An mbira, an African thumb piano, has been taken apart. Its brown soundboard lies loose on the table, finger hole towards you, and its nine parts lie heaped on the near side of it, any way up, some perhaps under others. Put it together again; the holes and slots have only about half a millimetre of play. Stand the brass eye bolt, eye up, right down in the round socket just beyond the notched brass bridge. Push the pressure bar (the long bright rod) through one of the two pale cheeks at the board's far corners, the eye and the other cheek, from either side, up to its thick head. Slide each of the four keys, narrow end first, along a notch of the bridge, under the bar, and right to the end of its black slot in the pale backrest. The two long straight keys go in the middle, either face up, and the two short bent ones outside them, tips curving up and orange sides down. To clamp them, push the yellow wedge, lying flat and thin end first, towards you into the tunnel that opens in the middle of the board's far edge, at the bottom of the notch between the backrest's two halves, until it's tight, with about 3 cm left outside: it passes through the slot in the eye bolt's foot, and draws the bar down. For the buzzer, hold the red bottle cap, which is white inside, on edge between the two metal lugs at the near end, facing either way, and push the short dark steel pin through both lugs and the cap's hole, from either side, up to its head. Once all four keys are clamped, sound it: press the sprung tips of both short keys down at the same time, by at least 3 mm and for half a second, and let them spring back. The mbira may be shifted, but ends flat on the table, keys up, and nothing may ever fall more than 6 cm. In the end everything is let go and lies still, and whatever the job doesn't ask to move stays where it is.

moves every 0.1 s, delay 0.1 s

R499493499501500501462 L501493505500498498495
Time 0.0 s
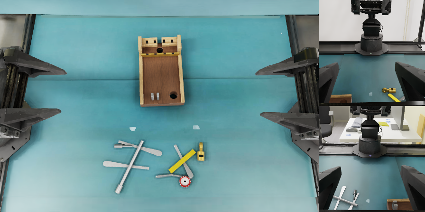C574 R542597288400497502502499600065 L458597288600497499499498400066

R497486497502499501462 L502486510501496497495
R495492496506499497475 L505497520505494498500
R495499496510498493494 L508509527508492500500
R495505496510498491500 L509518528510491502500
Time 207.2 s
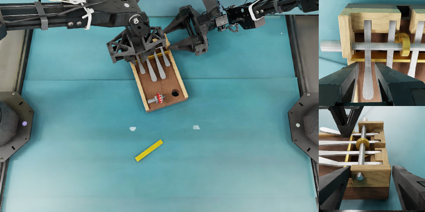C574 R504662353406513469469502595045 L483663336499600498594502535018

L501499497
L502495495
L503489494
L504483486500503498500
L507476480501505496500
R500500502 L507480467501508497500
L505489453499511500500
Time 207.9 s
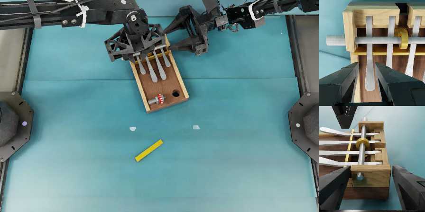C574 R504661353406513468468502595045 L484658333501600499594500533018

L503495447499513501500
L502498447499517501500
L502498450499520500500
L501499452499523500510
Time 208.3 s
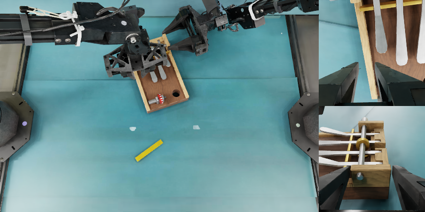C574 R504662353406513468468502595045 L484657319499600499598502520018

L501500453499524500510
L501500453500524499505
L501500453500524499500
L500500453499524499500
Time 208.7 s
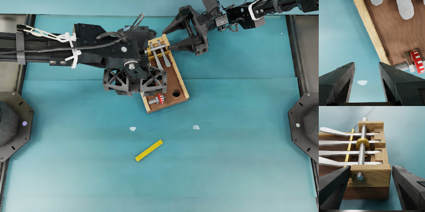C574 R504662353406513468468502595045 L484658304498600499599502490027

L500501453499524499500
L500501454499524499500
L500501453500524499500
L499500454500524499500
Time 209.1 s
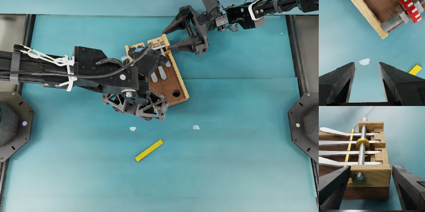C574 R504662353406513468468502595045 L484658293498600500594501467027

L499500454499524499500
L498500454499524498500
L498501455499523498500
L498502456500523498500
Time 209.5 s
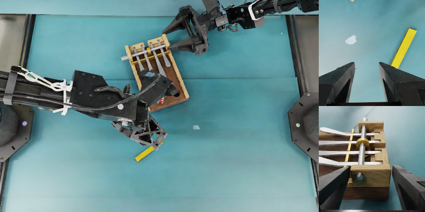C574 R504662353406513468468502595045 L484659280500600500582500443027

L498503460500521499500
L498503469500517500500
L498508476499513501500
L499512481500512502500
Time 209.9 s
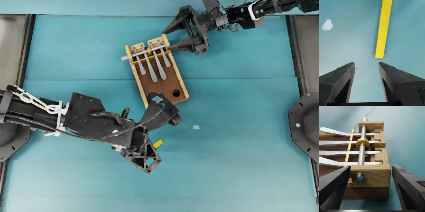C574 R504662353406513468468502595045 L483659271501600501568500427027

L499514482500510502500
L500510483499509501500
L501509486499506500500
L501509489499504500500
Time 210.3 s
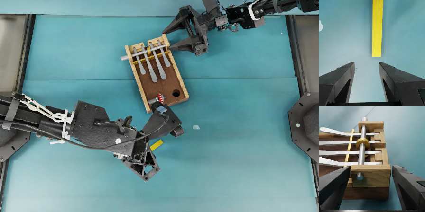C574 R504661353406513468468502595045 L483663268500600501561501421027

L500510489
L499511490499503501500
L497511490499503501500
L497509490
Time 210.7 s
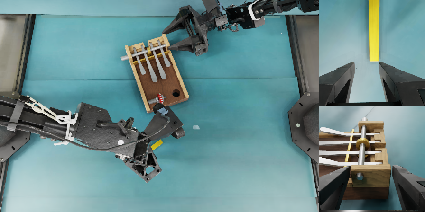C574 R504661353406513468468502595045 L484665268501600501561500421027

L497507490
L496506491500502502500
L496504490
L496504490499503502500
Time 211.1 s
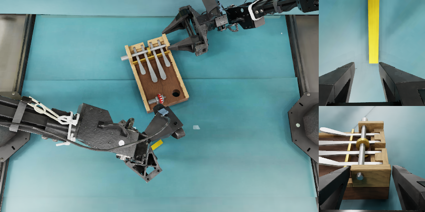C574 R504661353406513468468502595045 L484666268500600501560501420027

L497502492
L499502495
L500501498
hold
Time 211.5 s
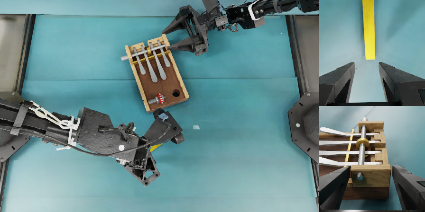C574 R504661353406513468468502595045 L483667266499600500559501419027

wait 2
L500504499
L500509498
L501511498
L499513498
L498510499
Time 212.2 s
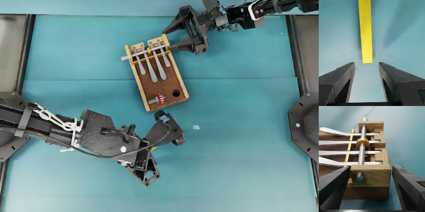C574 R504661353406513468468502595045 L484669265499600500558500419027

L497509499
L497509500
L497510500
L497507500
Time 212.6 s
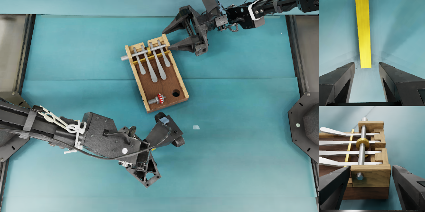C574 R504661353406513468468502595045 L484672265499600500558500419027

L498507500
L498507500
L497506500
L497504501
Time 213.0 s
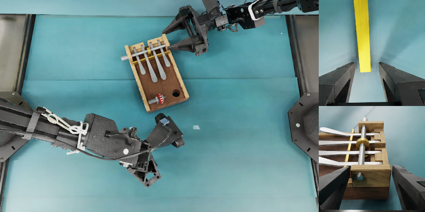C574 R504661353406513468468502595045 L484674265499600500558500419027

L497504500
L497504500
L497504500
L497504501
L497504501
L497504500
L497504500
L497504500
L497504500501499500473
L497503500501499500473
L497503501500500500486
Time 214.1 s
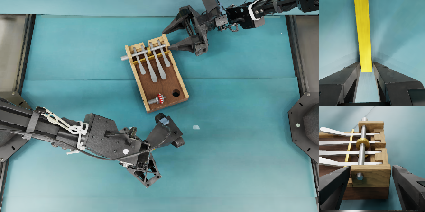C574 R504662353406513468468502595045 L484674265500600500559500419012

L497503500500500501489
L497503500500500501489
L497503500500500501489
L497503500
L497503500
L497503500
L497503500
L497503500
L497503500
L497503500
L497503500
L497503500
L497503500
L497503500
L497503500
L497503500
L497503500
L497503500
R498500497500498500490 L497492501
R496500496500496500490 L496480502
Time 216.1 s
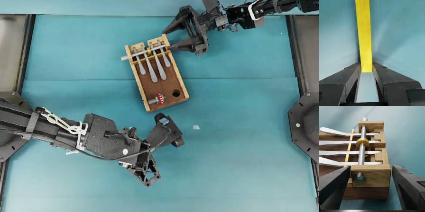C574 R504662353406513468468502595045 L484674265500600500559500419012

R495500494500495500490 L498467509500501500490
R494500492500494500490 L501457514500503498490
R494500489500493500490 L504454518500503497490
R495500490500494500490 L504459528500508497490
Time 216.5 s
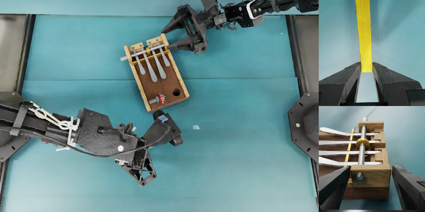C574 R503662353407513465465502594045 L481666267497600501555502417012

R496500490500496500490 L503466536500513497490
R496500490500497500490 L503474532500511497490
R497500490500497500490 L502479535500512497490
R497500490500497500490 L501482539500515497490
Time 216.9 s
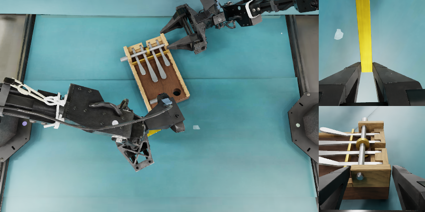C574 R503662353408513464464502593045 L482657276498600501542502409012

R497500490500497500490 L500485535500511498490
R497500490500497500490 L498489538501511498490
R497500490500497500490 L497490540501514498490
R497500492 L498491535501512498490
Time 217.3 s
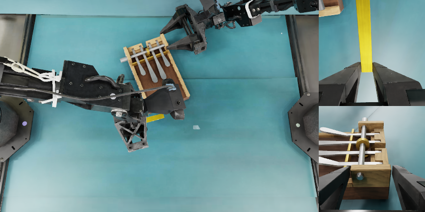C574 R503662353408513463463502593045 L482654287499600501523501403012

R498501493 L498492538501511498490
R499500496 L497494541501514498490
L498494536500511498490
L497494538500511498490
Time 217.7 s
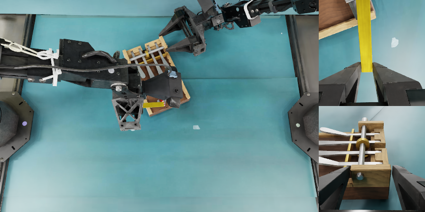C574 R502662351408513462462502592045 L481653300500600501505501400012

L497494540501514498490
L498494535501511498490
L498494538501511498490
L500494540501514497490
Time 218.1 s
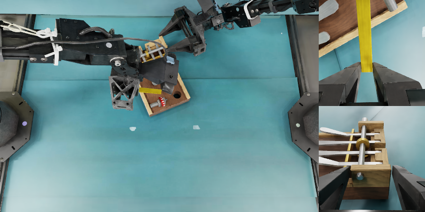C574 R502662351408513462462502592045 L479653311501600502487502401012

L500495537500511498490
L501495539500511498490
L500496541500514498490
L500496536500511498490
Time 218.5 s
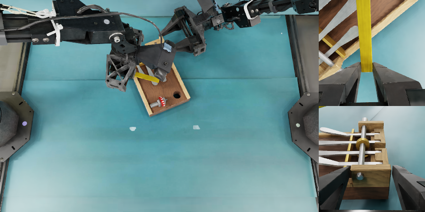C574 R502662351408513462462502592045 L479653323502600502468502405012

L499497538501511498490
L500497540500514498490
L500497535500511498490
L499496538500511498490
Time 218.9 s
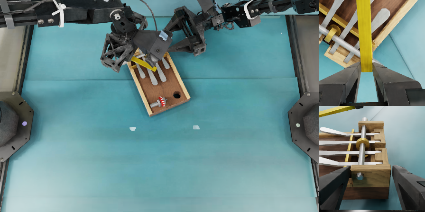C574 R502662351408513462462502592045 L478653335503600501451503413012

L499496540501514498490
L499496535501511498490
L498497538500511498490
L499497540500514499490
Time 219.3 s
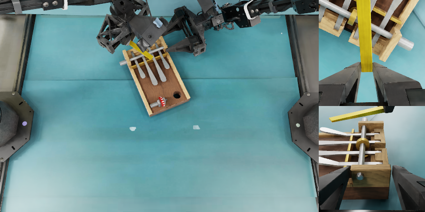C574 R502662351408513462462502592045 L478653347504600501436503423012

L499497534500511498490
L497498536501511498490
L498500539501515498490
L498499532500511498490
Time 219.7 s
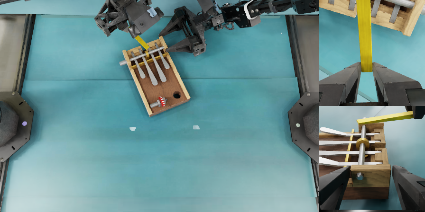C574 R502662351408513462462502592045 L477654358505600500422504437012

L498506531500511498490
L499511528500514498490
L500510522501511498490
L500510516501507498490
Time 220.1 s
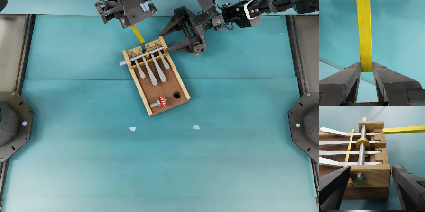C574 R502662351408513462462502592045 L477659368505600499411504454012

L501511510501505498490
L501511508500504498490
L500509507500503498490
L498507506500502499490
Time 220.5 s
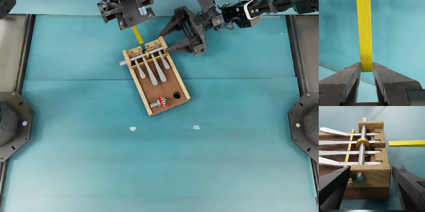C574 R502662351408513462462502592045 L477663370506600499408505460012

L498505505
L498505503
L498506502
L497507500
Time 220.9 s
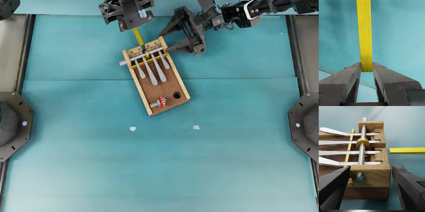C574 R502662351408513462462502592045 L478666370506600499408505462012

L498506500
L498503500
L498500501
L498498501
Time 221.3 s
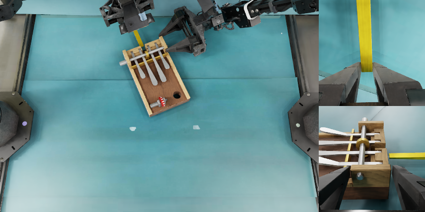C574 R502662351408513462462502592045 L478668370506600500408505462012

L498498501
L498498501
L498498501
L498498500
L499498501
L499497502
L499497502
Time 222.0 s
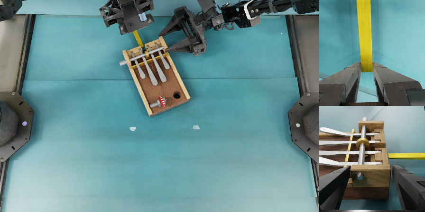C574 R502662351408513462462502592045 L478669370506600499408505462012

L499497502
L500498501
L501498500
L501498500
L501498500
L501498500
L500498500
hold
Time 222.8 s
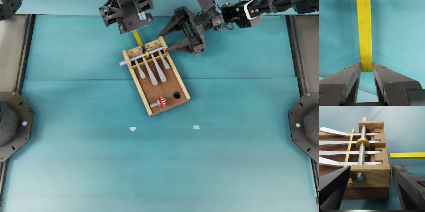C574 R502662351408513462462502592045 L477669370506600499408505461012

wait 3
L501502499
L503504496
L504505495
L504506496501500501490
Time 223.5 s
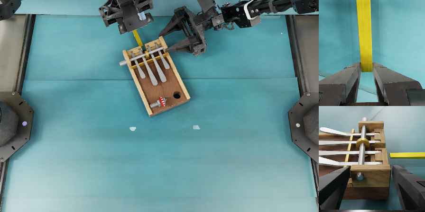C574 R502662351408513462462502592045 L477669370506600499408506461012

L504506496
L502505496
L500505498
L500505498
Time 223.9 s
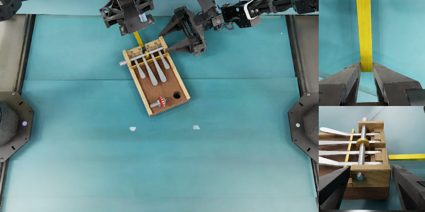C574 R502662351408513462462502592045 L478669370506600500408506461012

L500505498
L501504499
L501504499
L501504499
L501504499
L501504498
L501504498
L501503498
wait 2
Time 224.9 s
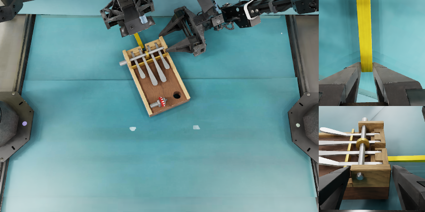C574 R502662351408513462462502592045 L478670370506600500408505462012

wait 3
L500500501
L501501501
hold
hold
L501499501
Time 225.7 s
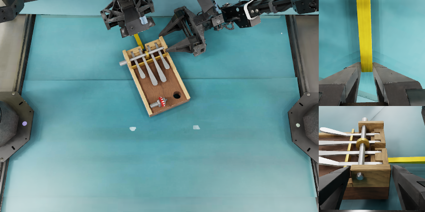C574 R502662351408513462462502592045 L478671369505600500408505461012

L501499501
L501499501
L501499501
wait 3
L501499498
L503498495
L503499494500500501490
L502499494
L503498493500500501490
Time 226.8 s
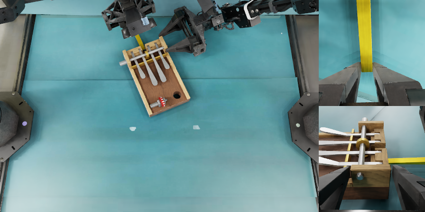C574 R502662351408513462462502592045 L479671369505600500408505461012

L503499493
L504499491499501501490
L506499489
L506498489
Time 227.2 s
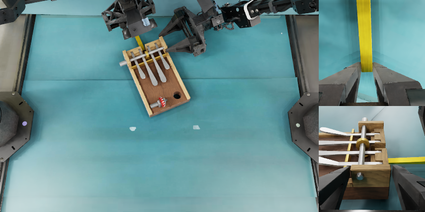C574 R502662351409513462461502592045 L478671368503600500408503460012

L506498490500501501490
L505499491
L505498492
L505498492499500500490
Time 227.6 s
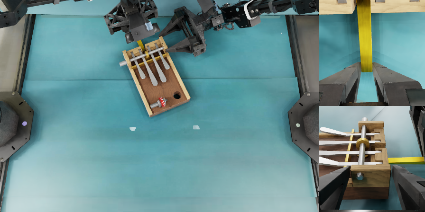C574 R502662351409513461461502592045 L480671365502600499408502461012

L504499492
L505498493
L505498492500501501490
L505499490
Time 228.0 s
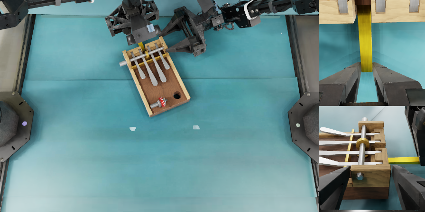C574 R502662351409513461461502592045 L481671363501600499408501461012

L505499491
L504499492
L505499491499500500490
L505500490
